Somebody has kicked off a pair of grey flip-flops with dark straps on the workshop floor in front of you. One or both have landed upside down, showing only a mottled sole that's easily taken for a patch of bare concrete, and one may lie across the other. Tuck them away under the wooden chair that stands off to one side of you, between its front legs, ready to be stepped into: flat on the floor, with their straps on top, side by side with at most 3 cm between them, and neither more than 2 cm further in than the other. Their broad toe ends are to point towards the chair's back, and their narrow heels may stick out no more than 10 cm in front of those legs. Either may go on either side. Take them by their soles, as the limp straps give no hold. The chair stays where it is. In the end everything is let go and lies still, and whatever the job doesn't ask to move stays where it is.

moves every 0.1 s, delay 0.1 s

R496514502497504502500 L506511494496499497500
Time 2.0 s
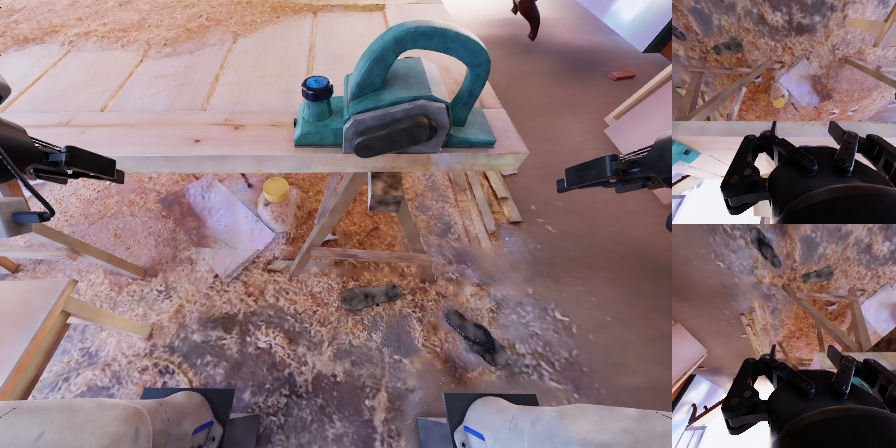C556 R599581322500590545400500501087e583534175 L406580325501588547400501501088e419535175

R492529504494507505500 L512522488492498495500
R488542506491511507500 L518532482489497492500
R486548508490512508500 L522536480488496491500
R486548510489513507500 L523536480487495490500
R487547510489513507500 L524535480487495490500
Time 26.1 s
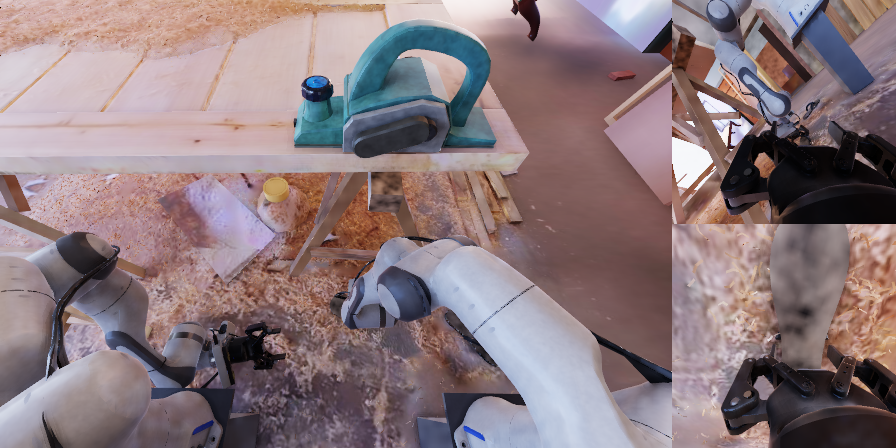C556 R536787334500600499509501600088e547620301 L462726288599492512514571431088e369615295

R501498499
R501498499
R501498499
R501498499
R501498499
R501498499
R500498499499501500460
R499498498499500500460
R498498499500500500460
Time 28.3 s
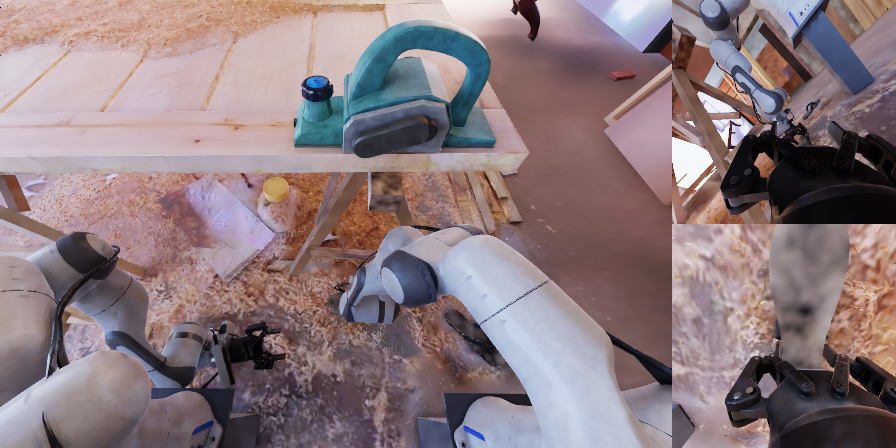C556 R534781330495600491520509598076e549613305 L462726288599492512515571431088e369615295

R482476480486521509490
R481477480486521509490 L499502498
R481477481486521509490 L499501498
R481478481486521508490
R480477482485521508490
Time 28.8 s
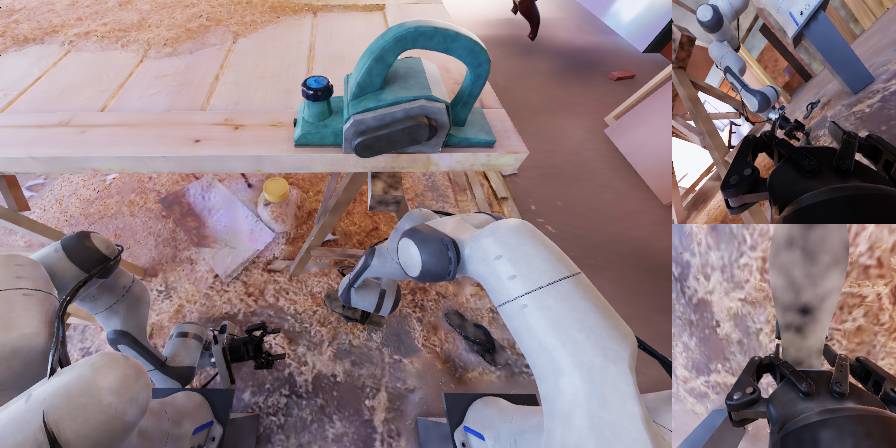C556 R527774323481595477541529586076e556606310 L462726288599492512514571431088e370615296

R479477483485521508490
R479476485485521508490
R479476486485521508490 Le504498504
R479476487485521508490 Le505498504
R479475488484521508490
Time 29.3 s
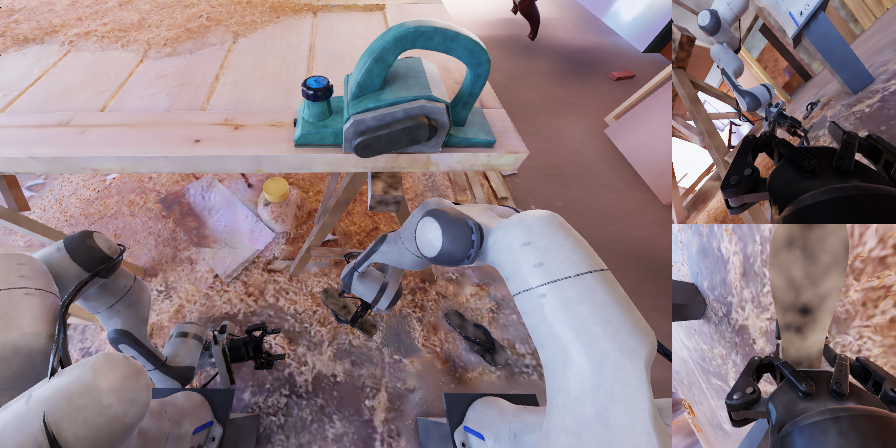C556 R519767316464587466557549566076e564602314 L462726288599492513515571431088e371615297

R479475489484521508490
R480475490484520508490
R480475491484520508490
R481475492484520508490
R481475493484520508490
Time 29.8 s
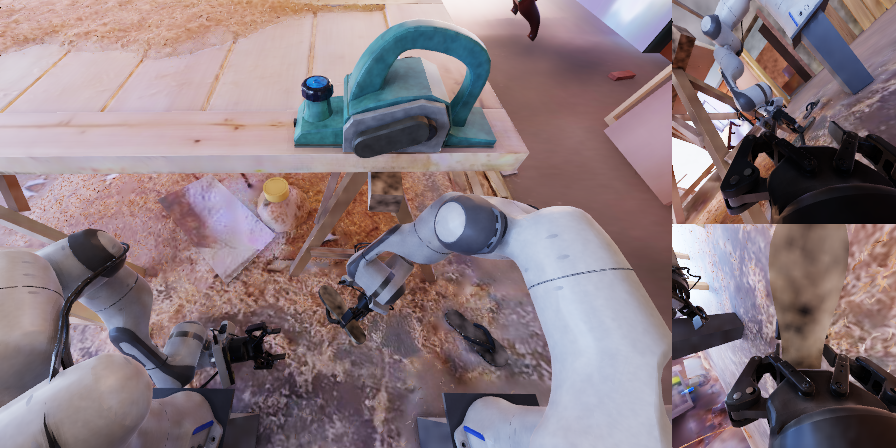C556 R510758311447575461564566539076e572600316 L462726288599492512514571431088e372615298

R482475494483520508490
R482476494483520508490e521499502
R483477495483520509490e520501501
R483479495483519508490
R483480495483519508490 Le505499504
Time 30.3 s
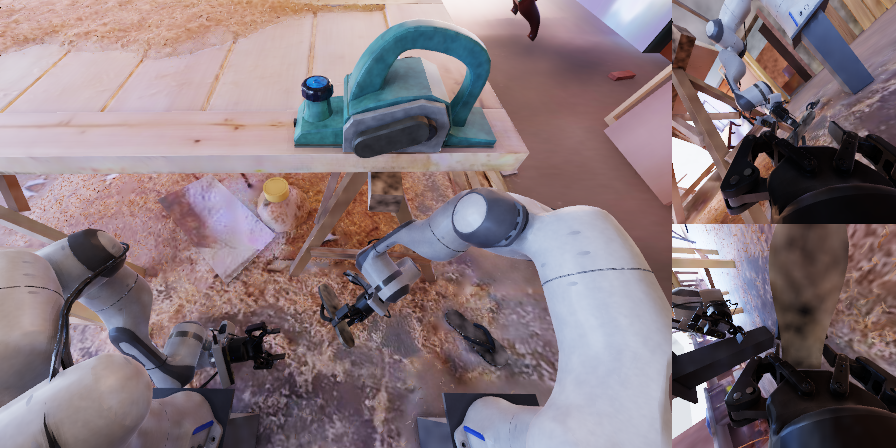C556 R502749307430559461562578507076e580600317 L461726288599492512514571431088e372615298

R483482496483519508490 Le505499504
R484484496483519509490
R484487496483520509490
R485489495483521509490
R485490495483521509490e520520495 L512499502
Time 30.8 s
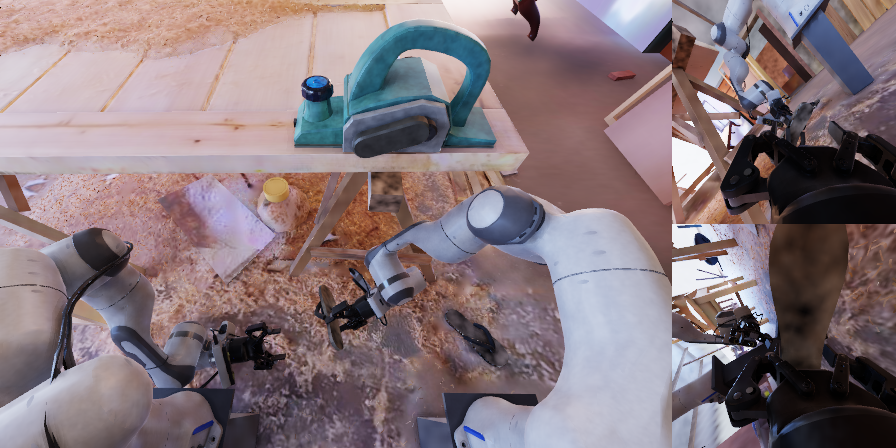C556 R495741304416544467552582477076e587601317 L462726288599492512514571431088e374615299

R484491496483521510490e516520495 L523498503
R485492496484520509490 L535497504
R486493495484519509490 L543497504
R488494495485519508490 L546499503
R488494496484519509490e511521493 L546501502
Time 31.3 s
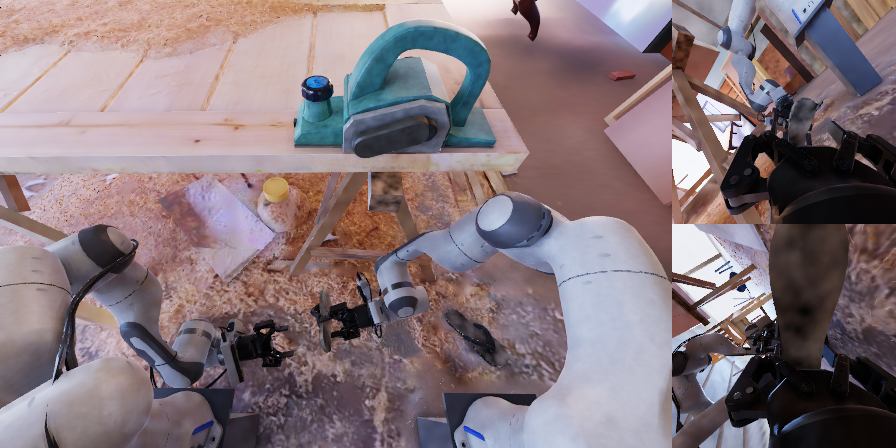C556 R489735301406528481534579449076e592606315 L470724290599491513516571431088e376615301

R490496498486518508490e506518495 L543502501e520506509
R492498498489514506490 L538503501e520506509
R495502497492511504490 L532504500
R498504497495506502490 L527505500
R501506499497504501490e489502501 L522505500
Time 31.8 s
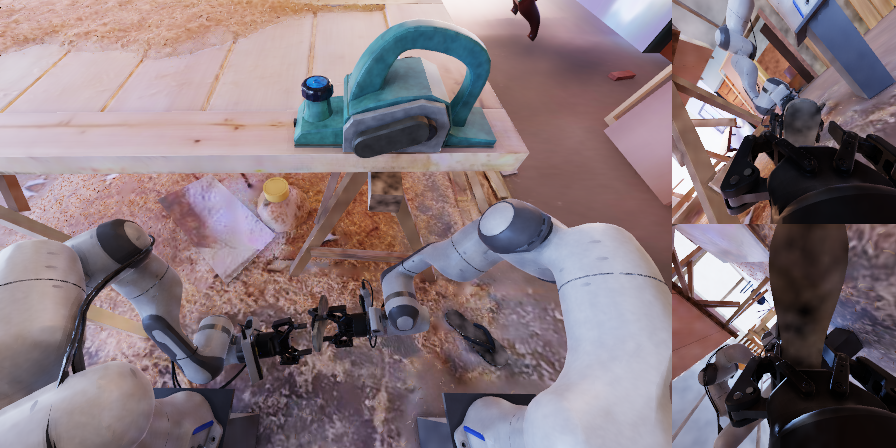C556 R484731300402518496516571432076e595610314 L483723291599490512515571431088e383616305

R503506500e485499502 L518505501
R504508499 L515505501e512503504
R504508497 L514505500e514503505
R503508498502498498490 L514504500
R503506500502498499490e477492504 L513502499
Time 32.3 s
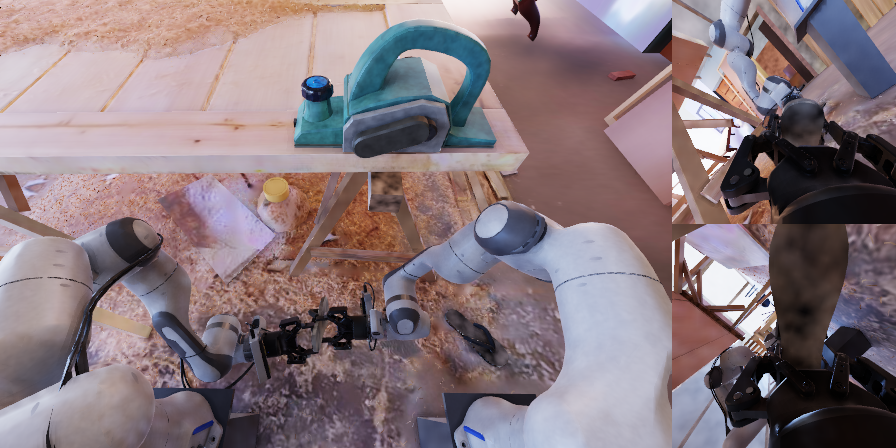C556 R485731300401516499512569429076e593611314 L488723292599492512515571431088e387616306

R502505501e476492504 L511501501
R501504499 L509500502e511501504
R499502498 L507500503e509501503
L505500502
L503501501
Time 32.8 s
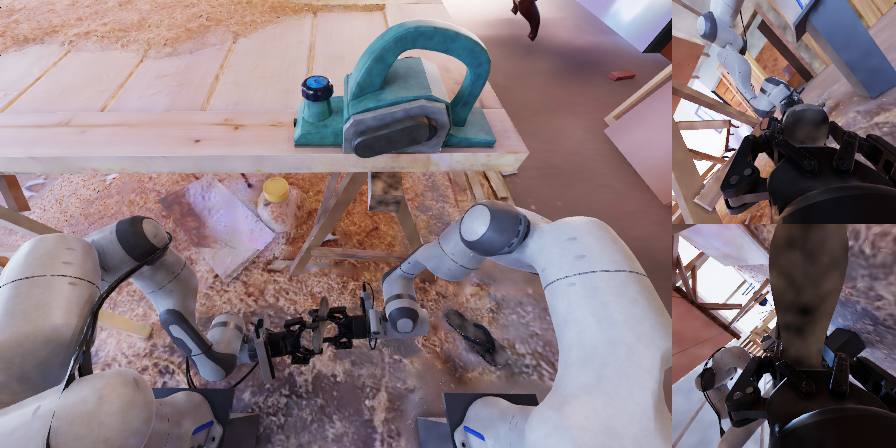C556 R485733300402517497515571431076e586609315 L492723292599492512514571431088e391616308

R503500500
R503500500 L500501502
L500501502
hold
hold
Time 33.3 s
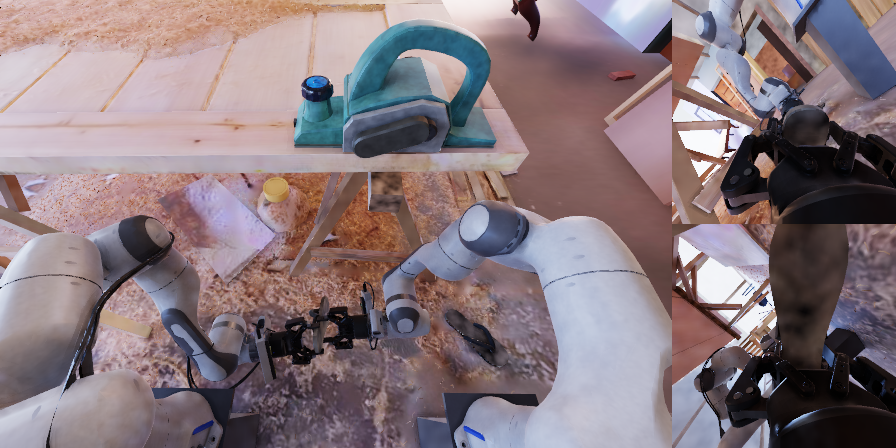C556 R485733300402518497515570431076e586608315 L492723292599492512514571431088e392616308

hold
hold
hold
hold
R498500500
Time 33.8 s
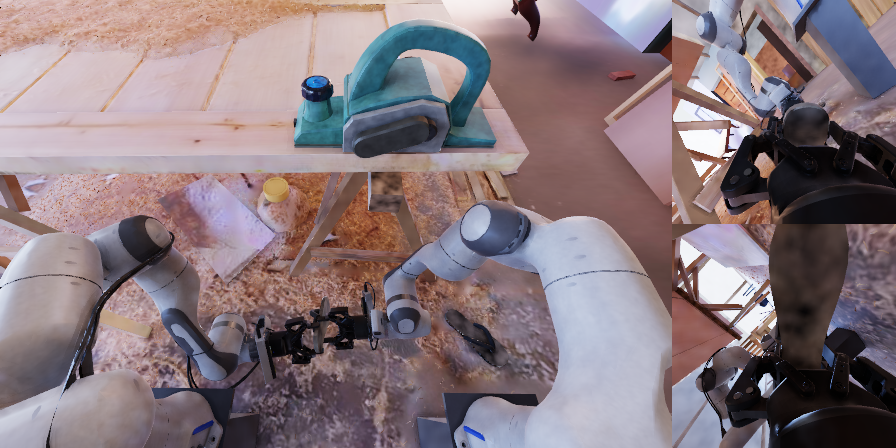C556 R486733300402517498514570430076e587608315 L492724292599492512514571431088e392616308

R497500500
R498501500
hold
hold
hold
